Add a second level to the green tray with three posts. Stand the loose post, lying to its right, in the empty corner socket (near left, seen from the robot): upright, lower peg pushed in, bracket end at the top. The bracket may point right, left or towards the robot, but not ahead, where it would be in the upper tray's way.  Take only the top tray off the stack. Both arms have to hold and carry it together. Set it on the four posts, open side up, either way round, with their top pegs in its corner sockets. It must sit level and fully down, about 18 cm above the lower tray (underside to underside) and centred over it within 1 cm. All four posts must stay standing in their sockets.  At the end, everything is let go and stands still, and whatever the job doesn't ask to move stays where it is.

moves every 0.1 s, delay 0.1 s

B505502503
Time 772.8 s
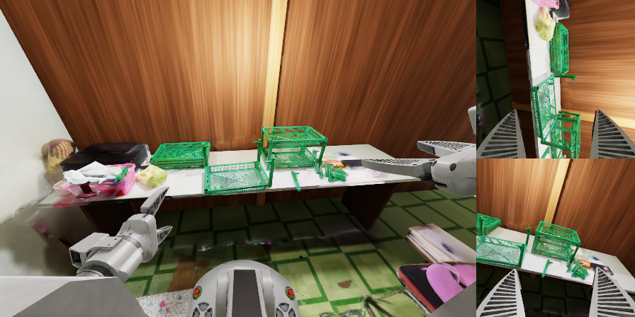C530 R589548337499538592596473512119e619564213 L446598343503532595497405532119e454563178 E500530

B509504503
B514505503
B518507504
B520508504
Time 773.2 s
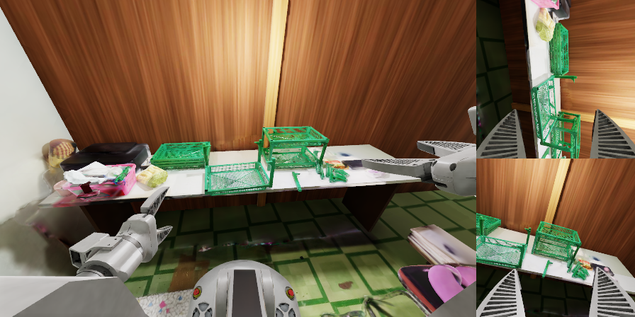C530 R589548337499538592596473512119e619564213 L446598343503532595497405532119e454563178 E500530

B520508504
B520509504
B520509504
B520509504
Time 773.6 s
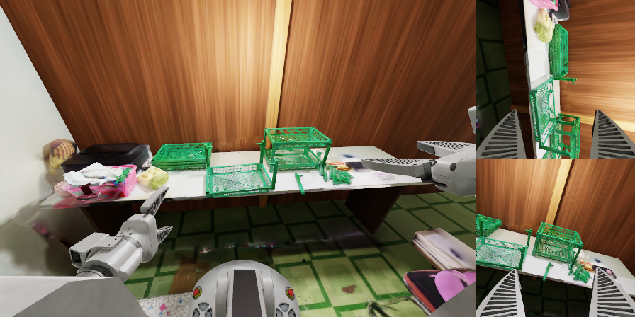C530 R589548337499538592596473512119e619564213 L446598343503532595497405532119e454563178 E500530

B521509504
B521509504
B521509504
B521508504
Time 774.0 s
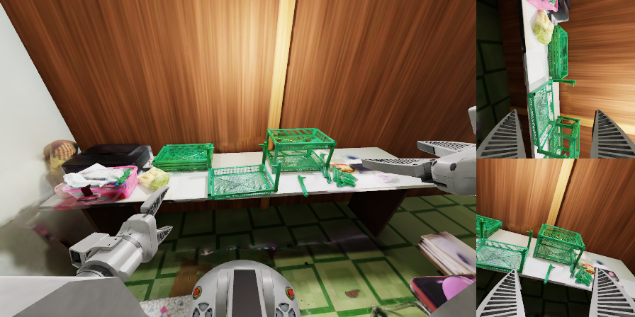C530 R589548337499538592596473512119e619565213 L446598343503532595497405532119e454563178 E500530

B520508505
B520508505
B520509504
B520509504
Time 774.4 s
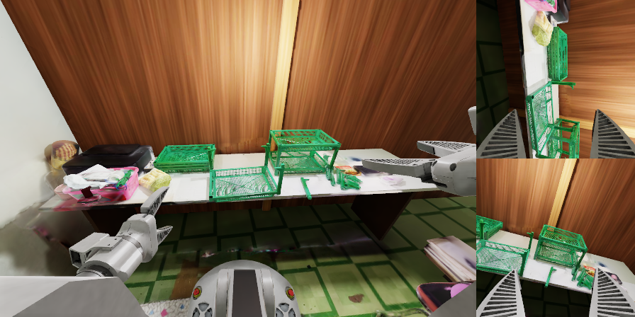C530 R589548337499538592596473512119e619565213 L446598343503532595497405532119e454563178 E500530

B521509504
B521509504
B521508504
B521508504
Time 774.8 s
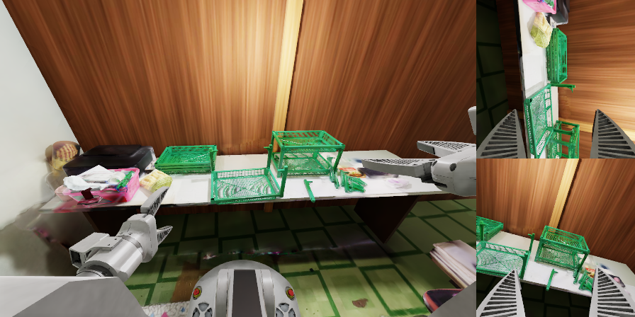C530 R589548337499538592596473512119e619565213 L446598343503532595497405532119e454563178 E500530

B520508504
B520509504
B520509504
B520509504
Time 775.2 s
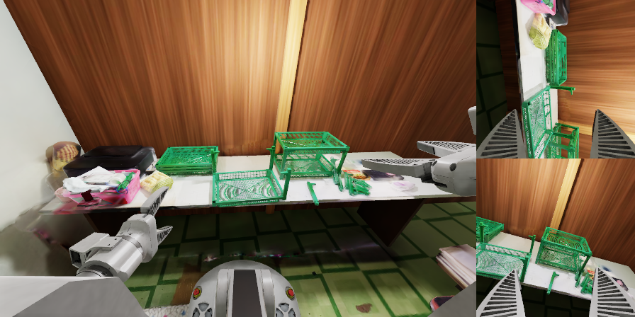C530 R589548337499538592596473512119e619565213 L446598343503532595497405532119e454563178 E500530

B521509504
B521509504
B521508504
B521508504
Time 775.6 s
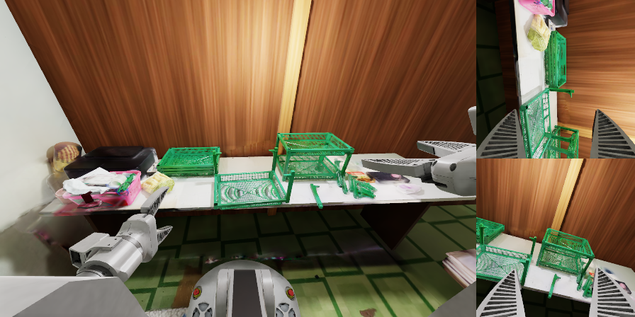C530 R589548337499538592596473512119e619565213 L446598343503532595497405532119e454563178 E500530

B520508504
B520509505
B520509504
B520509504
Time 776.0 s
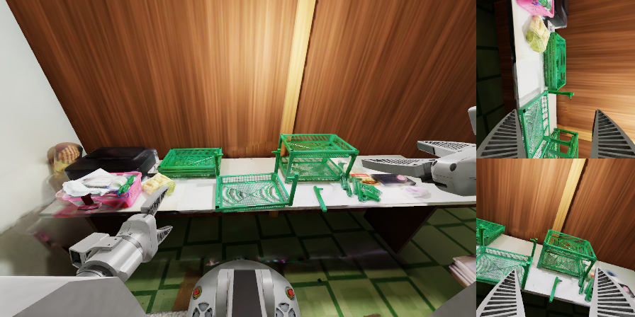C530 R589548337499538592596473512119e619565213 L446598343503532595497405532119e454563178 E500530

B521509504
B521508504
B521508504
B521508505
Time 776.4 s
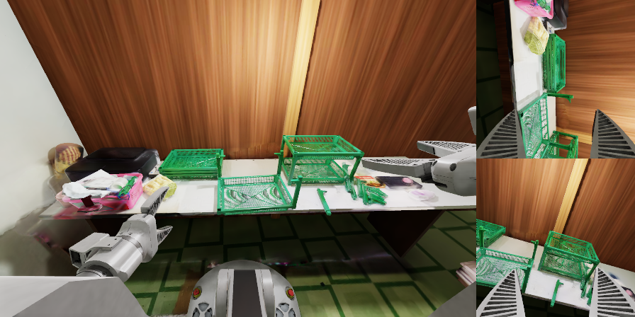C530 R589548337499538592596473512119e619565213 L446598343503532595497405532119e454563178 E500530

B520509504
B520509504
B520509504
B520509504
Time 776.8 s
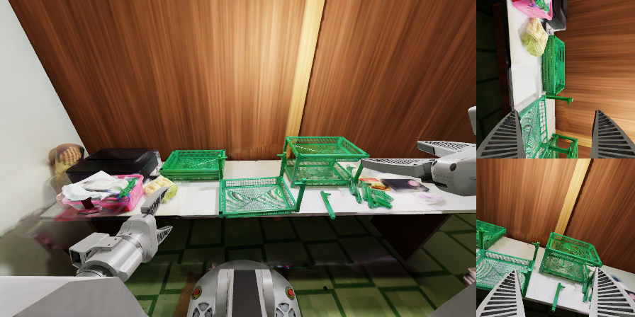C530 R589548337499538592596473512119e619565213 L446598343503532595497405532119e454563178 E500530

B521508504
B521508504
B521508504
B521508504
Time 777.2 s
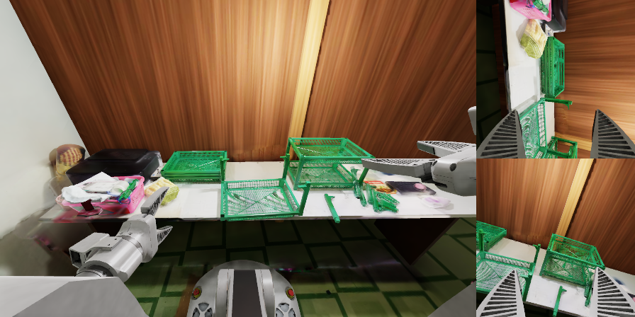C530 R589548337499538592596473512119e619565213 L446598343503532595497405532119e454563178 E500530

B520509504
B520509504
B520509505
B520509505
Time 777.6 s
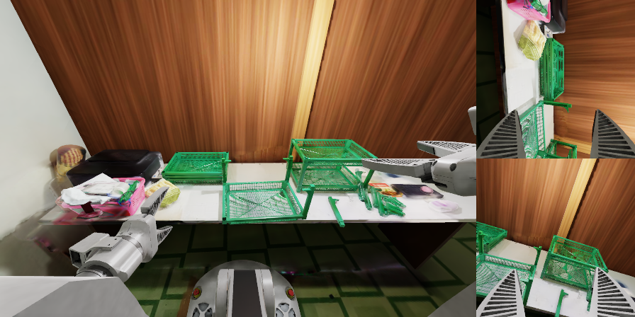C530 R589548337499538592596473512119e619565213 L446598343503532595497405532119e454563178 E500530

B521508504
B521508504
B521508504
B521508504
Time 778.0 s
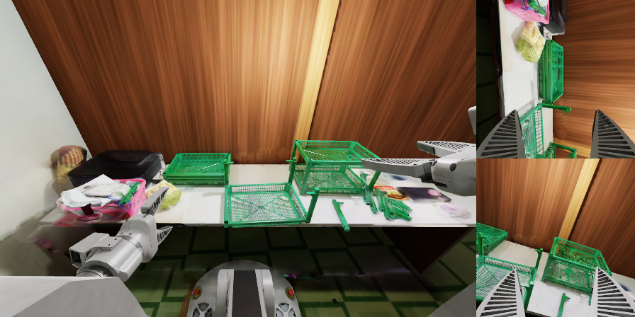C530 R589548337499538592596473512119e619565213 L446598343503532595497405532119e454563178 E500530

B521509504
B520509504
B520509504
B520509504
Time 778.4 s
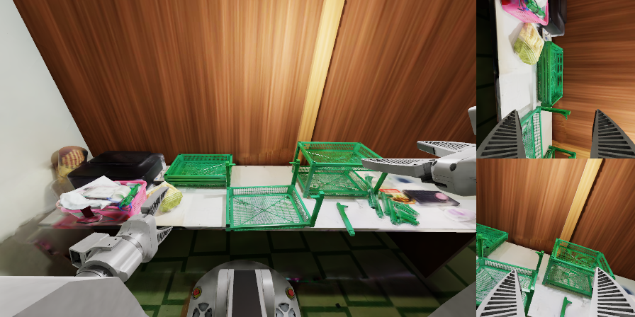C530 R589548337499538592596473512119e619565213 L446598343503532595497405532119e454563178 E500530

B520508504
B521508504
B521508504
B521508504
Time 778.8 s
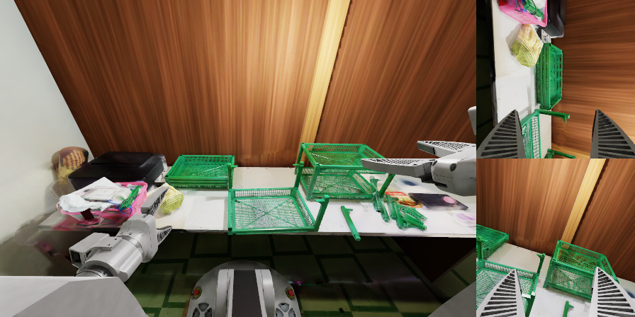C530 R589548337499538592596473512119e619565213 L446598343503532595497405532119e454563178 E500530

B521509504
B521509504
B520509504
B520509504
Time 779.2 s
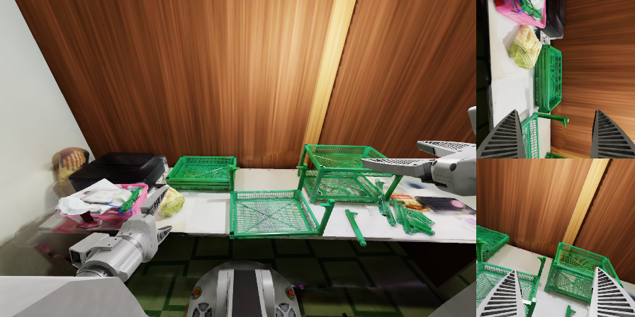C530 R589548337499538592596473512119e619565213 L446598343503532595497405532119e454563178 E500530

B520508504
B521508504
B521508504
B521508504
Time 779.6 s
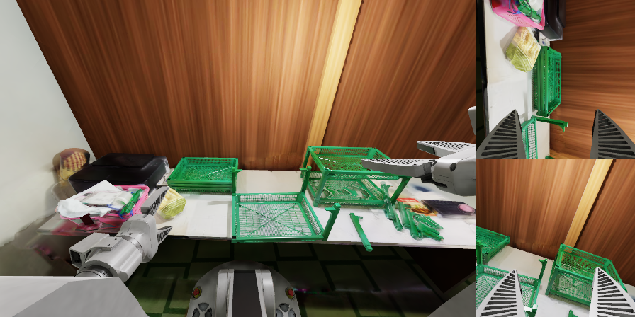C530 R589548337499538592596473512119e619565213 L446598343503532595497405532119e454563178 E500530

B521509505
B521509504
B520509504
B520508504
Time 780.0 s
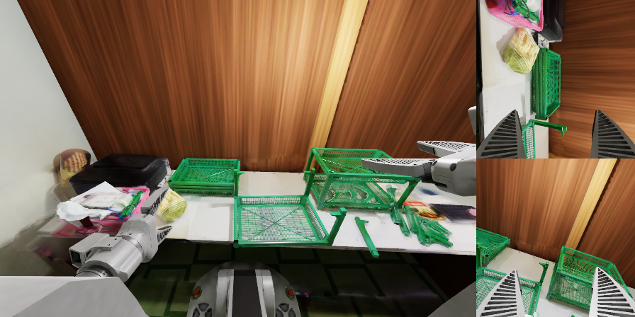C530 R589548337499538592596473512119e619565213 L446598343503532595497405532119e454563178 E500530

B520508504
B520508504
B521508504
B521509504
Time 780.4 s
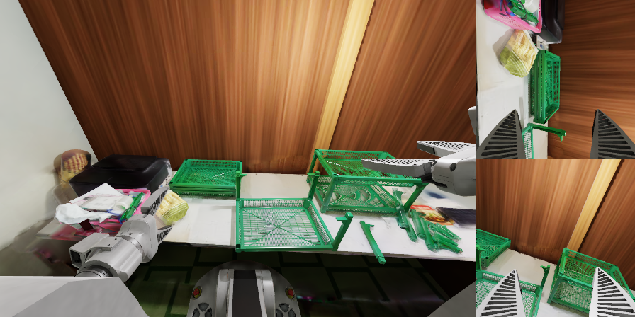C530 R589548337499538592596473512119e619565213 L446598343503532595497405532119e454563178 E500530

B521509504
B521509504
B521508504
B521508504
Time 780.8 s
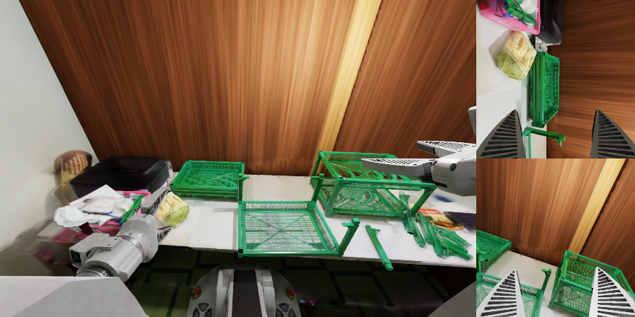C530 R589548337499538592596473512119e619565213 L446598343503532595497405532119e454563178 E500530

B521508504
B520508505
B520508504
B520508504
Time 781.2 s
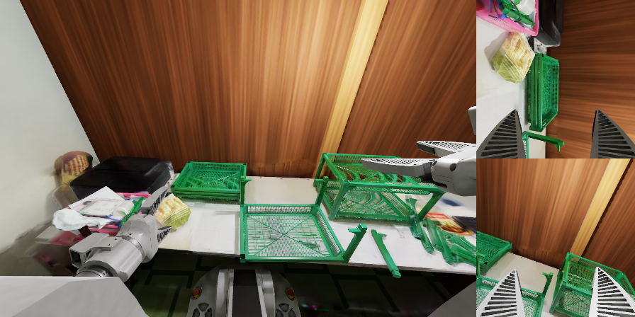C530 R589548337499538592596473512119e619565213 L446598343503532595497405532119e454563178 E500530

B520509504
B521509504
B521509504
B521508504
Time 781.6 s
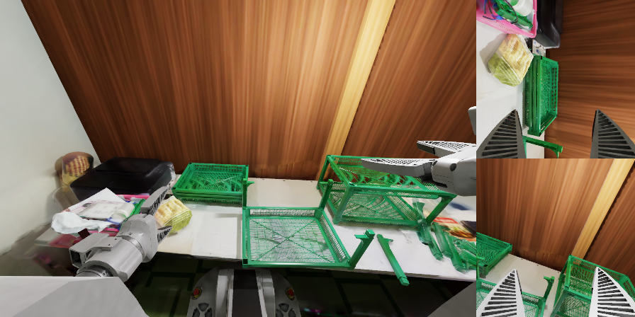C530 R589548337499538592596473512119e619565213 L446598343503532595497405532119e454563178 E500530

B521508504
B521508504
B521508505
B521509504
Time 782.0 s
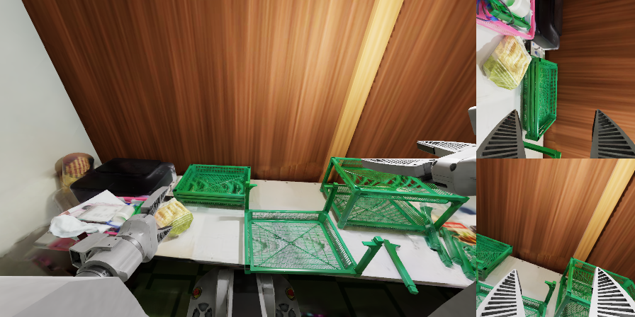C530 R589548337499538592596473512119e619565213 L446598343503532595497405532119e454563178 E500530

B520509504
B520509504
B520508504
B521508504
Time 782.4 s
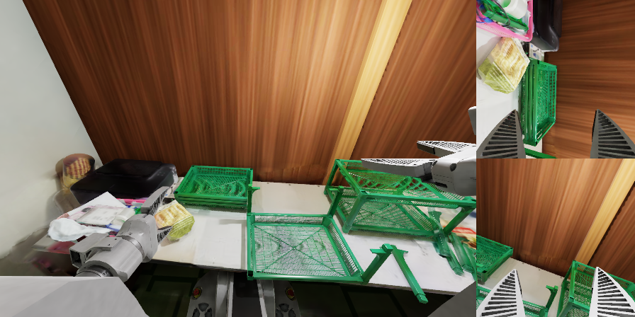C530 R589548337499538592596473512119e619565213 L446598343503532595497405532119e454563178 E500530

B521508504
B516506503
B512505502
B507503501
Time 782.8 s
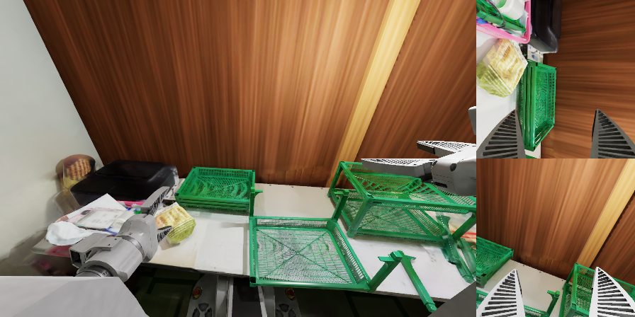C530 R589548337499538592596473512119e619565212 L446598343503532595497405532119e454563178 E500530

hold
hold
hold
hold
R507507500499501501460 L505500500501503502460
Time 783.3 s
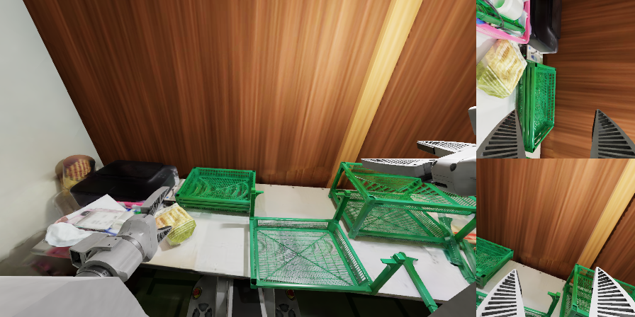C530 R589548337499538592596473512119e619565212 L446598343503532595497405532119e453563178 E500530

R515514499497503502460 L509501499502505504460
R529528498495506505462e485512488 L519502497503510508460e463491494
R541540498493508506485e479516486 L527503496504514511479e453490495
R545548495491509508494 L532505495505517513490
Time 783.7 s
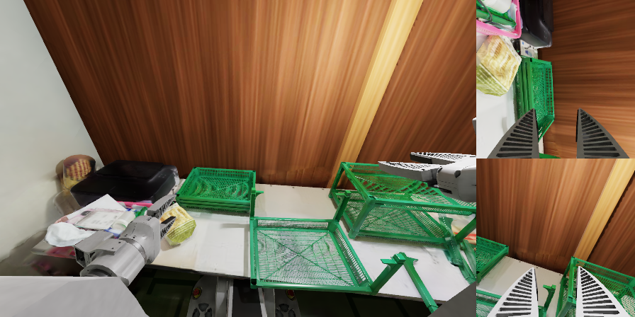C530 R598555337503542591597477507062e615569211 L451598342510528596508404527060e446561177 E500530

R547548495490509508500 L534505495506518514500
R547546496491509508500e489504490 L535504495506519514500
R546546496491510507500e492496484 L534503496506519513500
R546549495491510508500 L535502496506518513500
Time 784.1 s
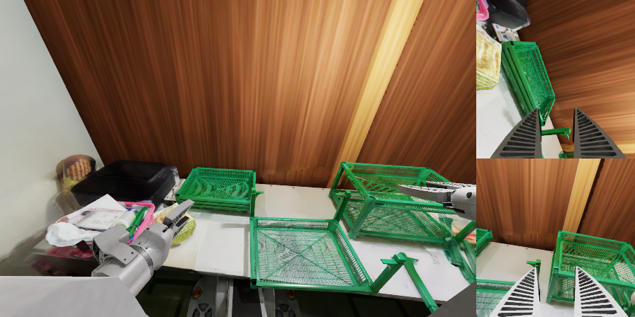C530 R618574336510554584599488497059e609574208 L464599340529523593532406514054e432560178 E500530

R549547496491509507500 L535502496507518514500
R545547497491509507500e508482489 L534502496507518514500
R544549497491509507500e513475488 L533502496507518514500
R542553495490508507500 L533502496507519514500
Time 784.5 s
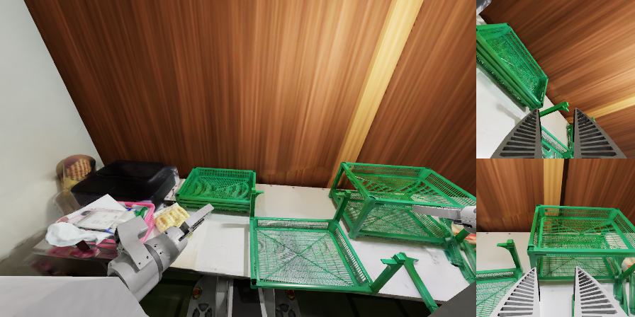C530 R637594334514565575599497484059e610570206 L477600339547522585551414494054e420562184 E500530

R540555494489507506500 L534502496506519514500
R532557495488506506500e520480510 L534502497507518514500
R527559496487505505500e523476512 L533501497507518514500
R517563493486503504500 L533501496507518513500
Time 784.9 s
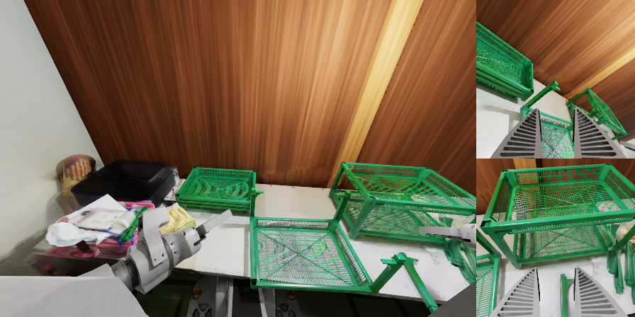C530 R652617332514577562596503474059e616564208 L491601337563526573562427472054e408566195 E500530

R508564493486501504500 L532502497507518514500
R505556496487501503500e517487524 L528501497506516512500
R505547499489500502500e517485525 L523500499506513511500
R503534498492500501500 L516500499504509508500
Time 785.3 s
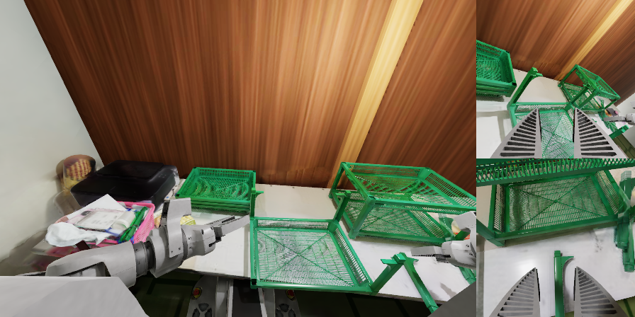C530 R654642329510589545596504471059e623560216 L503602335574532560564441451054e399570211 E500530

R502521499495500501500 L509500501503506505500
R501509502 L505500500501503502500
R500502503
R499501502
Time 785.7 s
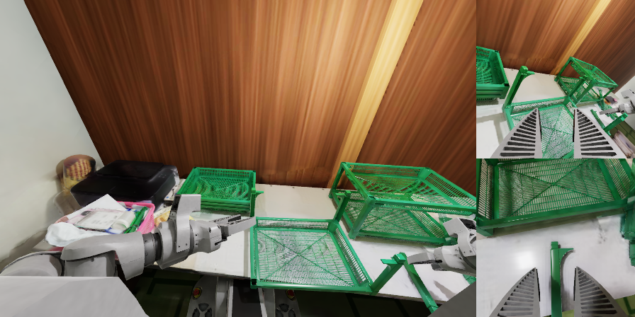C530 R655650328509592539596503471059e626558221 L506602335576534555564447445054e395571218 E500530

R499501501
R498501501
R498501501
hold
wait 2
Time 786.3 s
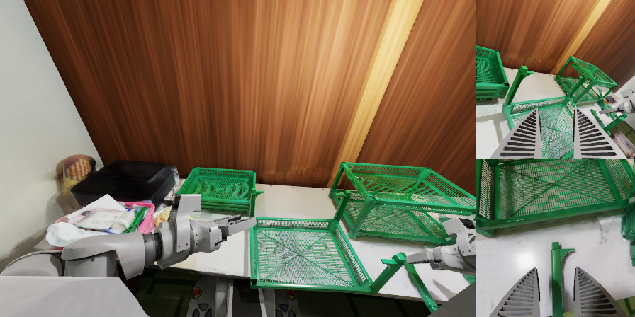C530 R655650328509591539596503471059e626558221 L506602335576534555564447445054e395571218 E500530

hold
R501507500
R501514500
R502519501
R502522502
R502517502
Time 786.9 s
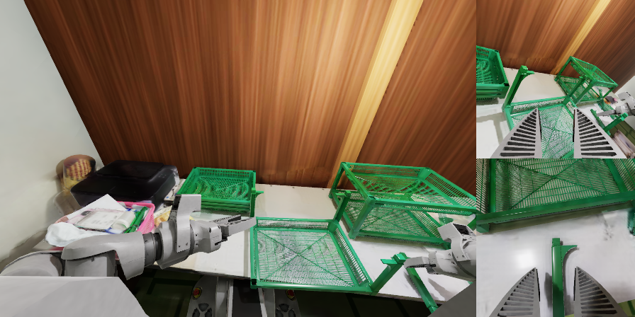C530 R655657328508592539596504471059e625559222 L506602335576534555564446445054e395571218 E500530

R502510502
R502507502
R502507501
R502504501
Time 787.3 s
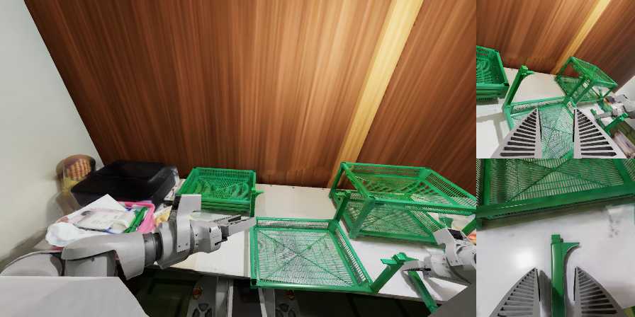C530 R655662328508592539596504471059e625560222 L506602335576534555564446445054e395571218 E500530

hold
hold
hold
hold
hold
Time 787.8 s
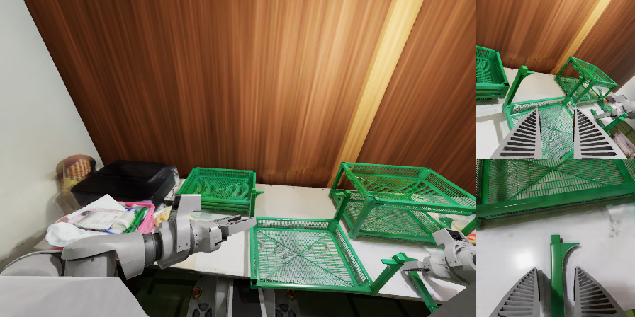C530 R655662328509592539596504471059e625560222 L506602335576534555564446445054e395571218 E500530

hold
R500500500500499500460
R500500500500499500460
R500500499500500500462
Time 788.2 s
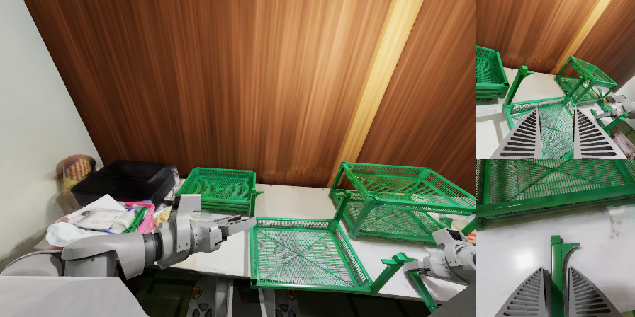C530 R655662329508591540596504471029e625560222 L506602335576534555564446445054e395571218 E500530

R500501498500500500481
R500501498500500500481
R500500499500500500481
R500491499
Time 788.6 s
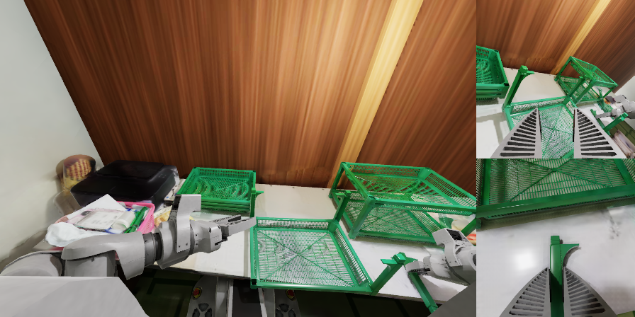C530 R655662329508591540596504471019e625560222 L506602335576534555564446445054e395571218 E500530

R500482498
R496465499503496500490
R493452500506492500490
R487448501511486499490
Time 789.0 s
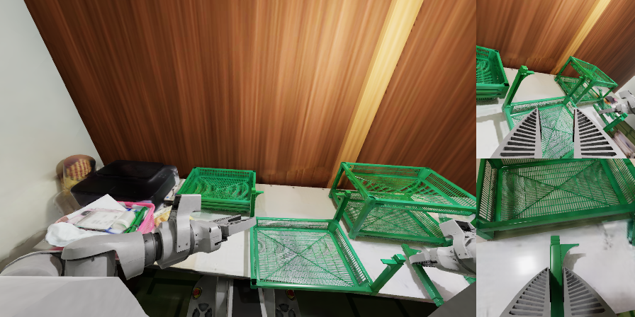C530 R655650331507589545597504475019e625557219 L506602335576534555564446445054e395571218 E500530

R483448502516481499490
R476449503519479501490
R472450504519478501490
R465452505518477503490
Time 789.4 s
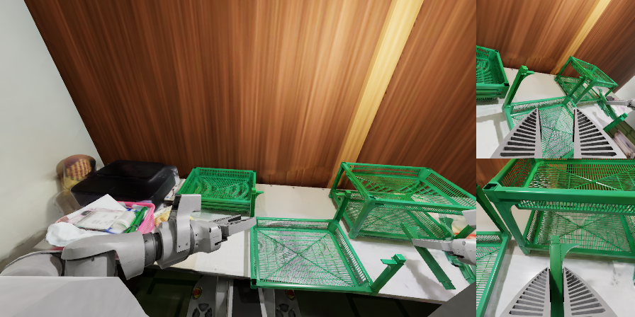C530 R646627335492575565600506505019e621552205 L506602335576534555564446445054e395571218 E500530

R459454506518476505490e487511489
R456459506517476505490e490519499
R452461509517477507490
R449465509515479507490
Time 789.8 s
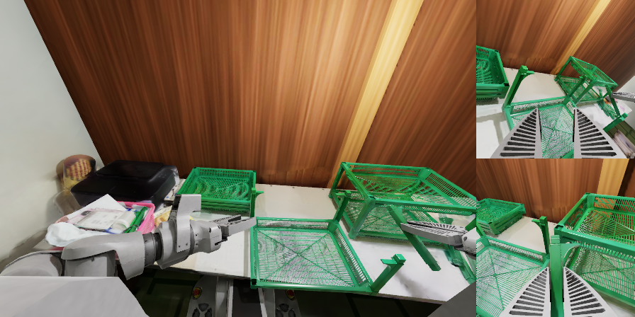C530 R628609336462556574591508541019e617555200 L506602335576534555564446445054e395571218 E500530

R447469509514480506490
R442473508512483505490
R441476508511486505490
R437481506509489505490
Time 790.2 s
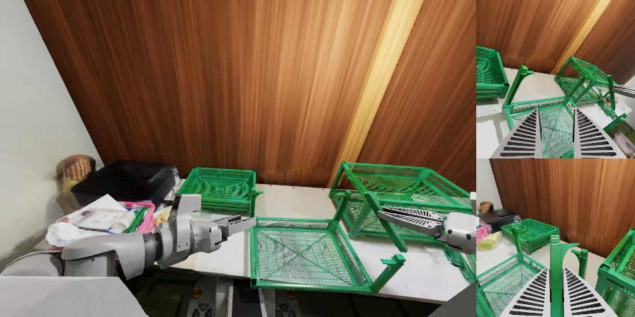C530 R605599339439539569577506564019e616560204 L506602335576534555564446445054e395571218 E500530

R437484506507492504490
R437488505506495504490e494502494
R437491505505496504490
R437494502503497504490
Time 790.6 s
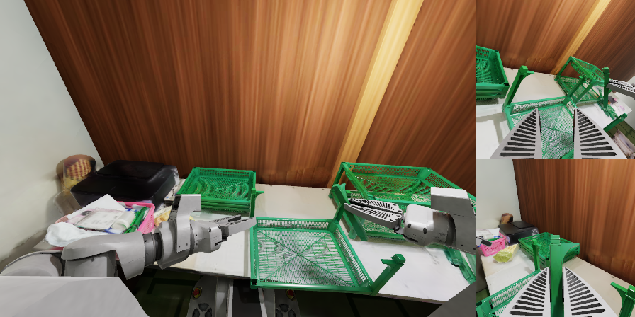C530 R579594342430528566569503572019e614563203 L506602335576534555564446445054e395571218 E500530

R437495503503498503490
R437497503503498503490
R438496503503498503490
R438494504504497502490
